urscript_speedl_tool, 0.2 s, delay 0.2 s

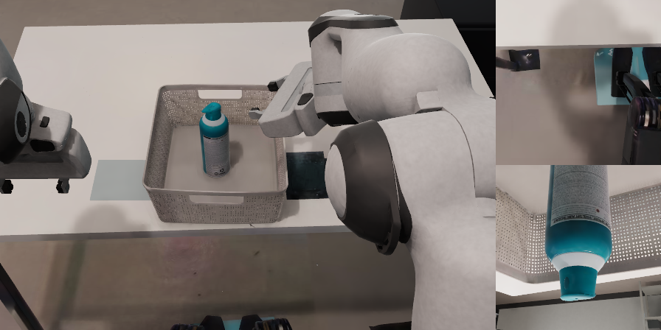R 34 688 806, -82 42 39, -42 1 -91, 76. L -344 655 552, 1 100 0, 100 -1 0, 78. Camera 948, 0 74 67, 100 0 0

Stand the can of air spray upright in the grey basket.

speedl(in_tool([0.000, 0.000, 0.000, 0.00, 0.00, 0.00]), a=5) # right
rq_move(0) # right
speedl(in_tool([0.000, 0.000, 0.000, 0.00, 0.00, 0.00]), a=5) # left
rq_move(0) # left
